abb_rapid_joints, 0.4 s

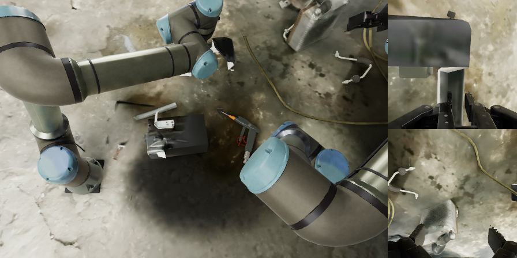R joints 45 -127 110 -95 -70 -40, 375 -501 432, 50 1 -87, -1 100 0, 88. L joints 28 -70 86 -115 -69 21, 509 -20 216, 38 6 -92, 91 15 38, 21. Camera -169 -2 976, 37 0 -93, 1 -100 0
T_ROB_R: MoveAbsJ [45.5,-127.3,109.5,-95.0,-69.8,-40.0], vmax, fine, tool0;
T_ROB_R: g_MoveTo 87.6;
T_ROB_L: MoveAbsJ [27.9,-69.6,86.5,-114.8,-69.4,20.8], vmax, fine, tool0;
T_ROB_L: g_MoveTo 21.4;

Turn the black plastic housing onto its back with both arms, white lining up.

T_ROB_L: MoveAbsJ [35.4,-64.1,73.1,-100.7,-87.8,26.9], vmax, fine, tool0;
T_ROB_L: g_MoveTo 0.1;
